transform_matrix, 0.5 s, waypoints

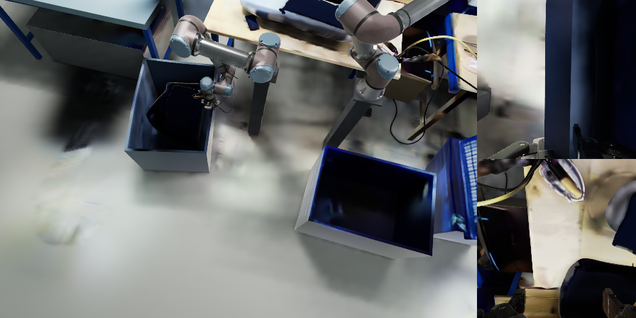R 373 -369 1140, 47 0 -88, 2 100 1, 87. L -109 617 362, 10 -3 -99, -17 98 -4, 24. Camera -1162 218 2044, 39 7 -92, 24 -97 3
right matrix: -0.884 0.017 0.467 0.373 0.019 1.000 -0.001 -0.369 -0.467 0.008 -0.884 1.140; gripper: 0.087
left matrix: -0.981 -0.167 0.101 -0.109 -0.171 0.985 -0.027 0.617 -0.095 -0.043 -0.995 0.362; gripper: 0.024

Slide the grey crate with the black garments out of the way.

right gripper: 0.088
left matrix: -0.981 -0.167 0.102 -0.112 -0.169 0.985 -0.017 0.631 -0.097 -0.034 -0.995 0.370; gripper: 0.000
